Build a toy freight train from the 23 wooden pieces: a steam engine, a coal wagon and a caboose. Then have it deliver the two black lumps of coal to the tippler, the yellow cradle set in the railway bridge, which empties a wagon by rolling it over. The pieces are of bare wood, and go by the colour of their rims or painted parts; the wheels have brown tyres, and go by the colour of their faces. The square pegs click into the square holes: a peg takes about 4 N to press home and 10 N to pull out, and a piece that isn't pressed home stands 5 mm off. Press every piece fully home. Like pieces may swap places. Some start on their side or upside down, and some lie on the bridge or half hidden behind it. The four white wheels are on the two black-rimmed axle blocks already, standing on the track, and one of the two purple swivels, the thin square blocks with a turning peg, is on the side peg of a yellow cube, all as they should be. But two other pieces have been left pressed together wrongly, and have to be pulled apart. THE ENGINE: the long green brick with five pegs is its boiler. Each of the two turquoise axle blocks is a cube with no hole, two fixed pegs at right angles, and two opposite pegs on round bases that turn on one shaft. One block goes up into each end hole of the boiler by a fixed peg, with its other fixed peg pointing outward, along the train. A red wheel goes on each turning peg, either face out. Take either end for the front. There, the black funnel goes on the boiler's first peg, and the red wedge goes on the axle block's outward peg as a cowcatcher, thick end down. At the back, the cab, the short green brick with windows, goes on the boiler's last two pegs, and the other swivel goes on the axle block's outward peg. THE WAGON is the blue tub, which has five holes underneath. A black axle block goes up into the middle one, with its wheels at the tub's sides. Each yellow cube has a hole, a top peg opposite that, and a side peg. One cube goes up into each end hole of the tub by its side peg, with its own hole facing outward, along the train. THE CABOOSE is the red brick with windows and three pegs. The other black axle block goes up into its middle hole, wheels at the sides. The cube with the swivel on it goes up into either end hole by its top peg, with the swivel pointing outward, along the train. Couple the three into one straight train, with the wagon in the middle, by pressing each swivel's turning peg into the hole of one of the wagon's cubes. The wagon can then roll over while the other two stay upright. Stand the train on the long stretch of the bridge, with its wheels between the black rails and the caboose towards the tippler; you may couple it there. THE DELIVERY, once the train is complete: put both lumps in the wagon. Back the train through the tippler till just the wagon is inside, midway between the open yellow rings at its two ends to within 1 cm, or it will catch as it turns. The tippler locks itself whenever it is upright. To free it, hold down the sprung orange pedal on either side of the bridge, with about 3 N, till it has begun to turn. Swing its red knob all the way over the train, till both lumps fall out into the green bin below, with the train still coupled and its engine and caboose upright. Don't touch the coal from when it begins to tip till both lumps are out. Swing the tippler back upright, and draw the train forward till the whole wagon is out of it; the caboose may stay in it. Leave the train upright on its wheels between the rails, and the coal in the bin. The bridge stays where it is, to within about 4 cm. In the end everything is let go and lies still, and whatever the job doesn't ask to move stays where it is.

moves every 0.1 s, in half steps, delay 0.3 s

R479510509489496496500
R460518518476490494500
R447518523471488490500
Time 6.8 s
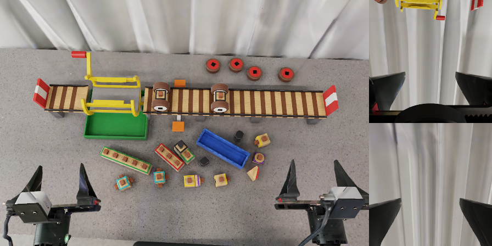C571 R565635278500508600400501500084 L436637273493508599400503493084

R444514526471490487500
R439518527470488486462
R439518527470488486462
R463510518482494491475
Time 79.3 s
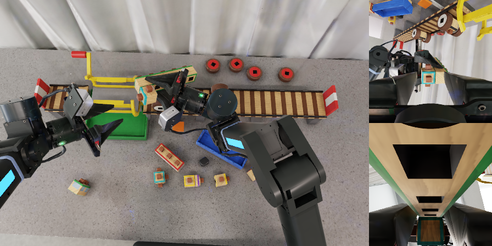C571 R474648328406488533479594474032 L458650306577542549442513580045

R502486499503508500490 L456546459481488524500
R503488500503508500490 L459542464483490520500
R502486499503508500490 L460542461483490520500
R502484499504506499490 L454544457482490523500
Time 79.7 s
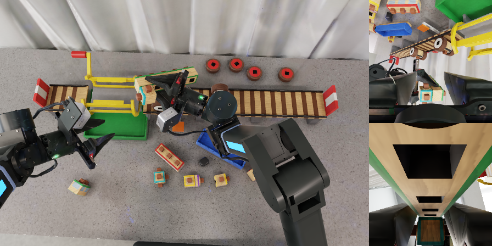C571 R474646328408489537478594475032 L451657299567556548435513575045

R501484502504506499490 L458540462484490521500
R503486500503506500490 L460540461482490523500
R502486499503508500490 L457544458481488524500
R502486499503506500490 L458540462483490520500
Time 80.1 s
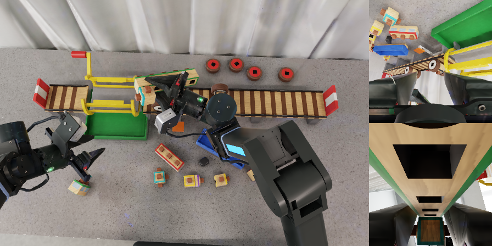C571 R474645327409489540478594476032 L445664292558568546429513570045

R502484499503506500490 L457540460481490521500
R503486500503506500490 L454542457481488524500
R503486500503506500490 L458540459483490520500
R502486499504508499490 L457538460484490521500
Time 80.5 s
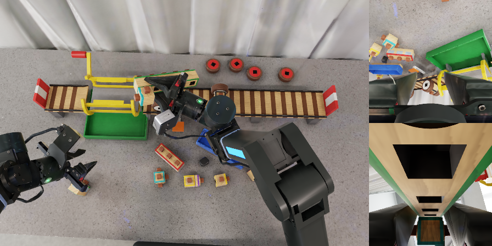C571 R474644326410489542478594476032 L437672284544580540423510563045

R503484497504508499490 L457540460482490523500
R502484499504506499490 L462536464483490520500
R502486499503506500490 L466530471487492516500
R504486499502508499490 L470528476490492513500
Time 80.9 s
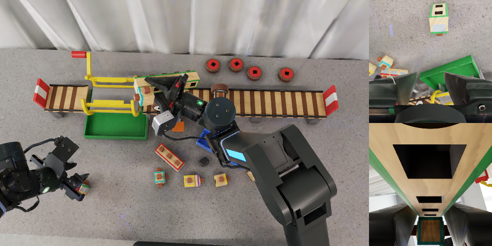C571 R474644326411490545477595477032 L430679277530589533418506557045

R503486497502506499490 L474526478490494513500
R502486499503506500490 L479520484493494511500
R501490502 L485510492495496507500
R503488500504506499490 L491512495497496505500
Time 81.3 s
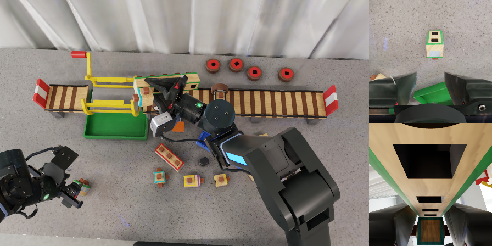C571 R474643325413490547477595477032 L424685271520594526415503553045

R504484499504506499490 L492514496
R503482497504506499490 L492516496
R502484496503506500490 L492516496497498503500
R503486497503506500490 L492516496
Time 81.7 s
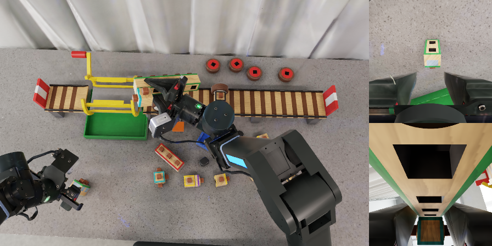C571 R474642325414491550477595477032 L422687269515596524414501551045

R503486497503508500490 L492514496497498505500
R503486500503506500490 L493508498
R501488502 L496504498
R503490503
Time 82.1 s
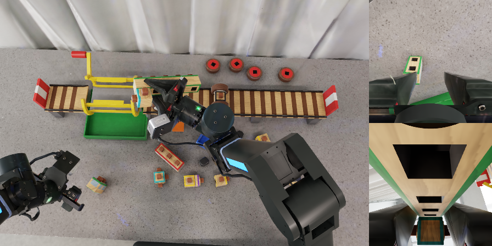C571 R474641324415491552477595478032 L422690269514596523414501551045

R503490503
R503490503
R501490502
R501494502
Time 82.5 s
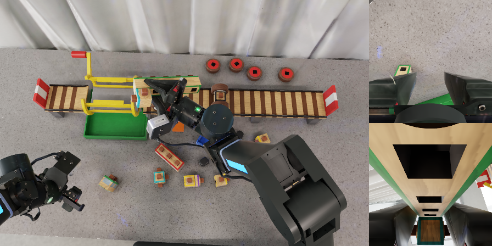C571 R474641324416491553476595478032 L421691269513597522414500551045

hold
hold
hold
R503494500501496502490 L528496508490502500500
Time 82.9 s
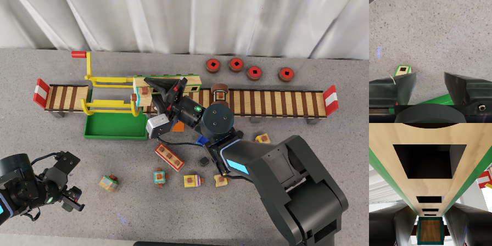C571 R475640324416491553476595479032 L421691268512597522413500550045

R503490500503494503490 L555494516480502504500
R502488499503492503490 L568490519477502506500
R500490497501492504490 L559490508479500509500
R499496496500492503490 L547490503482498510500
R499498498500494503490 L537492501485498510500
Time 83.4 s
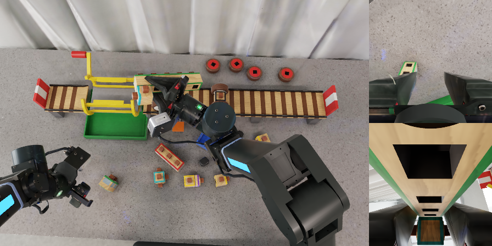C571 R475639325415489552476595480032 L428691271511598515415502553045

R499500498498494501490 L530494501489498509500
R499502498497494503490 L524496501492498506500
R499504496 L518498500495498507500
R499504496 L514498501495500507500
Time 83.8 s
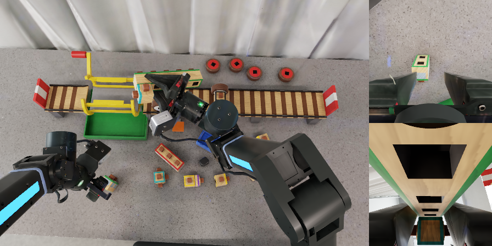C571 R475637325414487550475595481032 L437689272505600505416502554045

R500504497498496501490 L510502502
R500502497498494501490 L507506502
R500500497500494503490 L507510502498500504500
R499500498498492504490 L510510502
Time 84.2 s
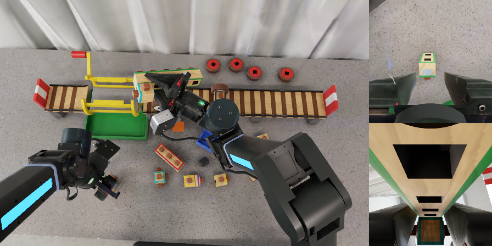C571 R475636325413487548474595480032 L441689272502600501416501554045

R499504498497494503490 L505506503
R499506498 L501502504
R497508497
R497508497
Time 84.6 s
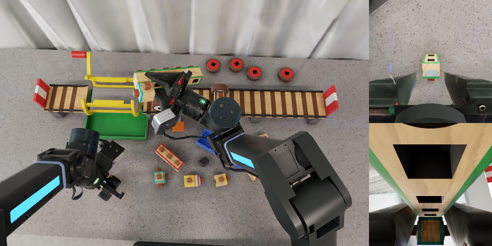C571 R476635325413485546473594481032 L443691272500600500416500554045

R497508497
R497508497
R497506497
R499504498
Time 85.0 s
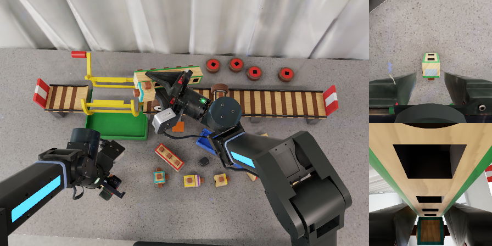C571 R476635325412485546473594480032 L443691272500600500416500554045

hold
hold
hold
hold
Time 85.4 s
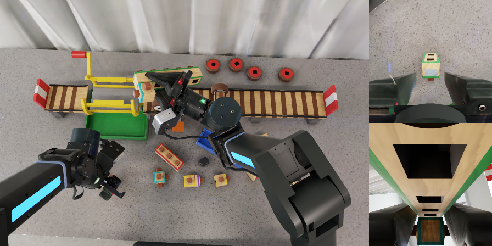C571 R476635324412485545473594479032 L443691272500600500416500554045

L498514501
L497528500
L499528498
L497524497
L499520498
L499520498
L499518498
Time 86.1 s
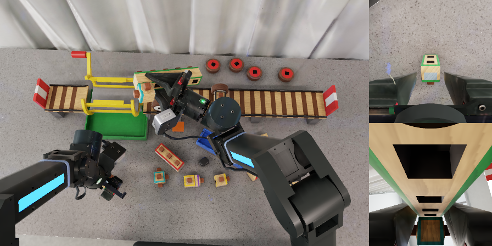C571 R476636324412485545473594479032 L443695272500600500416500554045

L497514497
L499514496
L499516496
L499514496
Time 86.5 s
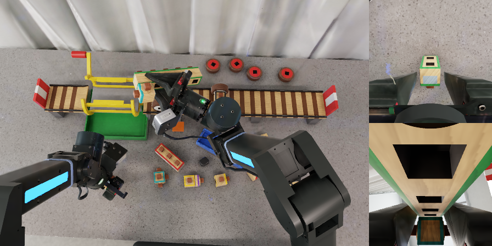C571 R476636324412485545473594479032 L443698272500600500416499554045

L497506497
L497502497
L499502496498500501460
L499502496498500501460
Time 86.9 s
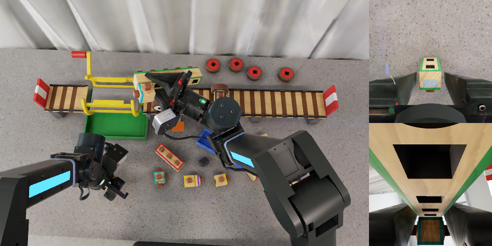C571 R476636324412485545473594479032 L443701272500600500416499554045

L499502496497500500468
L499502496497500500469
L499502496497500500469
L499500496500500500469
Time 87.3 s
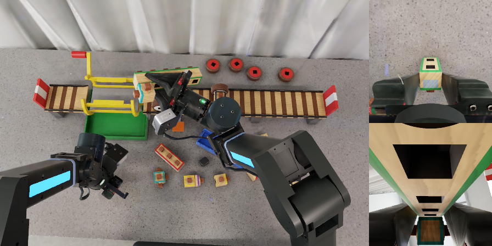C571 R476636324412485545473594479032 L443701272499600500416499554031

hold
hold
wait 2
L500480500
L500460503
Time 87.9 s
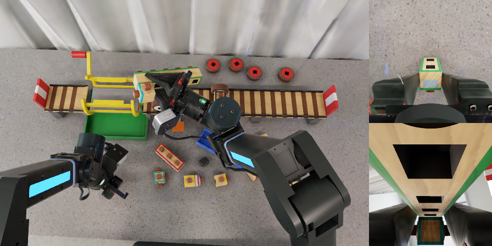C571 R476636324412485545473594479032 L443701272499600501416499554031

L506444516501496494490
L510440528503494487490
L520440540502486477490
L527442548501482470490
L530444555503480466490
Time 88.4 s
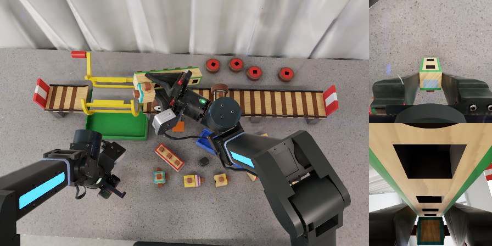C571 R476636324412485545473594479032 L442694273501600500415501553031

L530444558503480463490
L523462540502486475490
L525462542502486475490
L528454549501482470490
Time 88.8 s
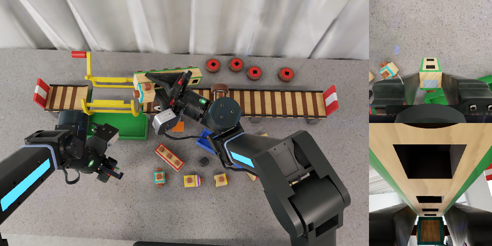C571 R476636324412485545473594479032 L446684282517599502411515543031

L524460545502486475490
L524458545504484473490
L527452551503482469490
L523458543504486473490
